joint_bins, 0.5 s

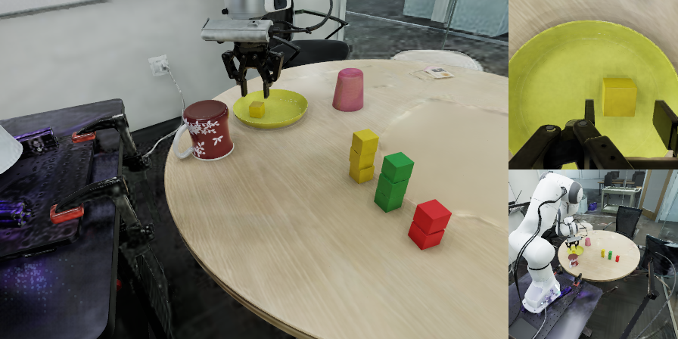R joints -8 38 23 -125 -41 156 -4, 501 180 62, -1 0 -100, -77 63 0, 52. Camera 306 -496 375, 20 77 -61, 95 -31 -9

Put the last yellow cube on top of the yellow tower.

135 142 119 137 120 134 134 153
